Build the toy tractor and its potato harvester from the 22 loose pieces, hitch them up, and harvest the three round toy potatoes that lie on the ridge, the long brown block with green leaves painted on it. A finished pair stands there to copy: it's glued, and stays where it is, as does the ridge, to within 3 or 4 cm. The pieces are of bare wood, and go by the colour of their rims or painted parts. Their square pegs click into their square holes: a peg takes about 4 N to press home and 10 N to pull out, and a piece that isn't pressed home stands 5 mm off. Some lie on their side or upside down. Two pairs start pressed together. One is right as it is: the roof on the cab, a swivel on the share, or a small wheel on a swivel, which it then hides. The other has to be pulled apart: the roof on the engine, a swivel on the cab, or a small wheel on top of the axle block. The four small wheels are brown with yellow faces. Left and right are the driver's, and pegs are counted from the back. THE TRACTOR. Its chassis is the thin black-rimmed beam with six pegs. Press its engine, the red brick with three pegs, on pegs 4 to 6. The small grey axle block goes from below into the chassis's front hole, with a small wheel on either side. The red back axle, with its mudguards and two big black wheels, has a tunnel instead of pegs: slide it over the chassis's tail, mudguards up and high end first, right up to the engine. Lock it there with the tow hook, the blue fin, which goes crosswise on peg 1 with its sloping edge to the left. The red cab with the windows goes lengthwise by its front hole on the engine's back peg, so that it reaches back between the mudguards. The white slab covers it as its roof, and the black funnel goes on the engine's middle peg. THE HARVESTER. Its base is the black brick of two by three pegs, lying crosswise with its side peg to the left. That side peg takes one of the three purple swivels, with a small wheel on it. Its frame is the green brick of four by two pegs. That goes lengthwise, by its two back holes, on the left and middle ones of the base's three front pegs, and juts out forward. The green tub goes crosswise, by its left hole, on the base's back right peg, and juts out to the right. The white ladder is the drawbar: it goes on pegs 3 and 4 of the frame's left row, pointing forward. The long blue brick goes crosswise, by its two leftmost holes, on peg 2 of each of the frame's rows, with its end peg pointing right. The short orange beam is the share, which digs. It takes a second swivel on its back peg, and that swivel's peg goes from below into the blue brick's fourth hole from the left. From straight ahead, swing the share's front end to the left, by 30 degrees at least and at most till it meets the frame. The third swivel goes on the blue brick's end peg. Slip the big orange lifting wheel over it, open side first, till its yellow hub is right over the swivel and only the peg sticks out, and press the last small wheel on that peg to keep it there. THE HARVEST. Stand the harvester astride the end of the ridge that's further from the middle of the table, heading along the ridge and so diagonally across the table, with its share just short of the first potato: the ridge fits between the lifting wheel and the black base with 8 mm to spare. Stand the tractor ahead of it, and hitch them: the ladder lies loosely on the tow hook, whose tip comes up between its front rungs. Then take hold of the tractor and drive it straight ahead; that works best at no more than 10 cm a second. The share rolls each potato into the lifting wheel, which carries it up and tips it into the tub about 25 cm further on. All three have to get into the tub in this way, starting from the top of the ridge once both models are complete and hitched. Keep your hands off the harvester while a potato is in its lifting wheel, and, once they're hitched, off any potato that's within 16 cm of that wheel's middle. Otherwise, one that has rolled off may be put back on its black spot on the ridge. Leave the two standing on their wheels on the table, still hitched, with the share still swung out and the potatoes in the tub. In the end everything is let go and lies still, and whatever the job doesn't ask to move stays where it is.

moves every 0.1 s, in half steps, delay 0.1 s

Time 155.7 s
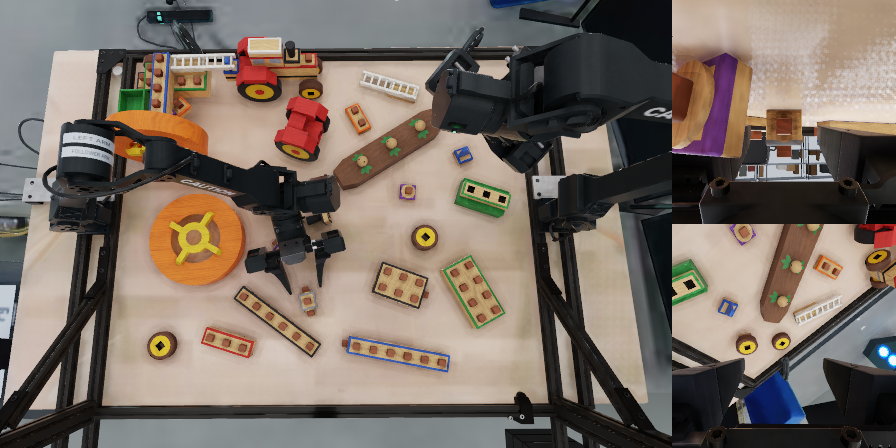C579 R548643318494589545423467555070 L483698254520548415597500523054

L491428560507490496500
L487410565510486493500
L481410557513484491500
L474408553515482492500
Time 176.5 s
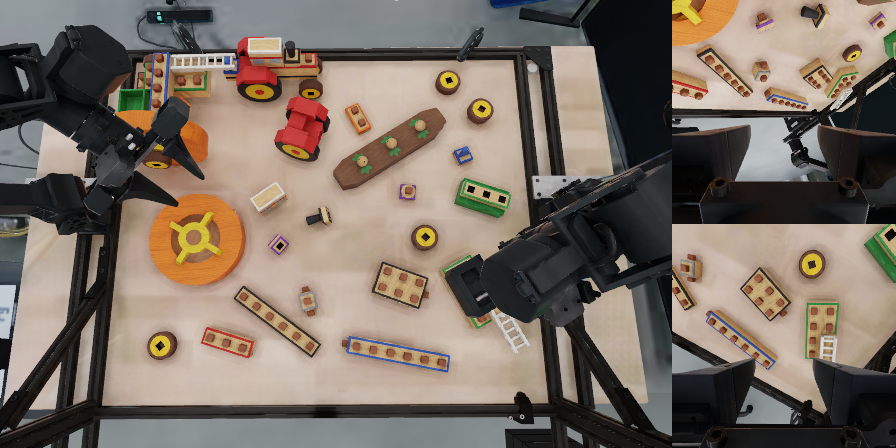C579 R550643258485598490588518544051 L445642288563567460574465557054

L533526516531520494500
L541532516537524494500
L547538516542528493500
L551542517546532493500
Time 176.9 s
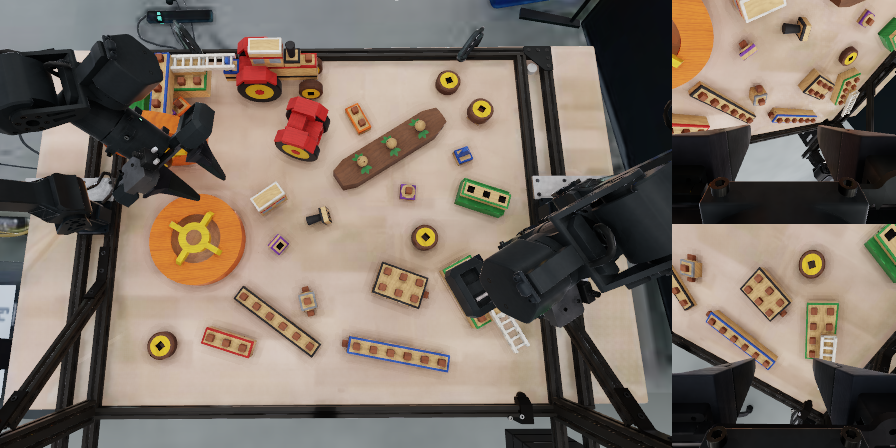C579 R550643258485598490588518544051 L452648291560572466579452537054

L555548518548536491500
L558552515552538492500
L560556509554540493500
L558558507556542494500
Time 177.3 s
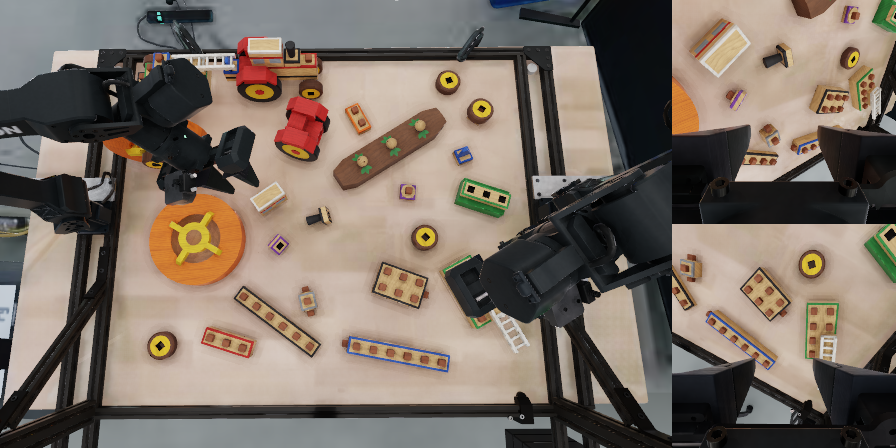C579 R550643258485598490588518544051 L463658293557579476581441497054

L559560505556544494500
L558562502557546496500
L553562497555546497500
L552562494554544499500
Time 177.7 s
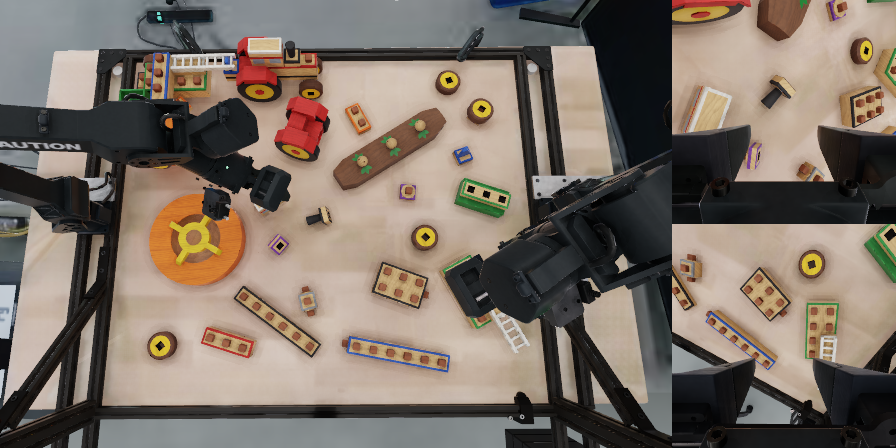C579 R550643258485598490588518544051 L474671294554583489570448451054

L546558493552542499500
L542554492550540500500
L534552489548538501500
L531546488543534502500
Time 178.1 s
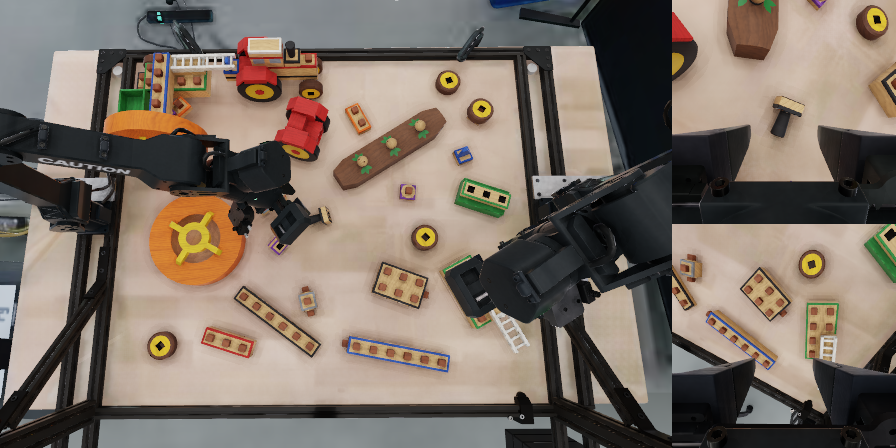C579 R550643258485598490588518544051 L483682293554584502549471418054

L524544488537530502500
L520538489530526503500
L515530492526520503500
L510522493520514502500
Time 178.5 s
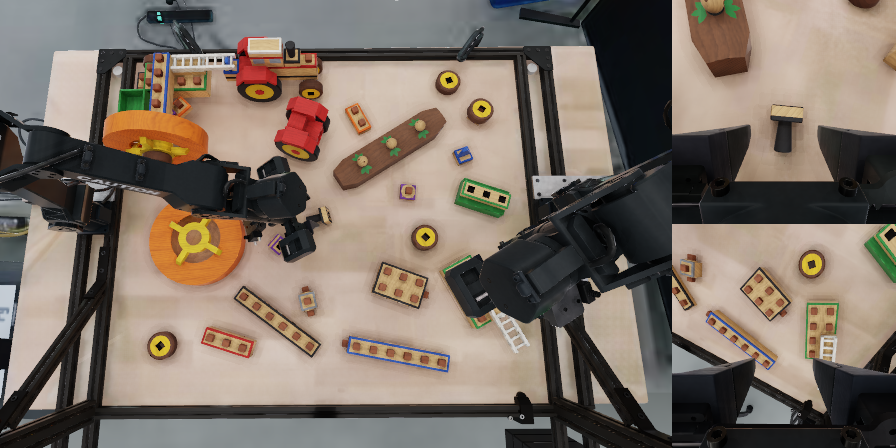C579 R550643258485598490588518544051 L487690290554584511530493405054

L507512496510508501500
L502506499504504499500
hold
hold
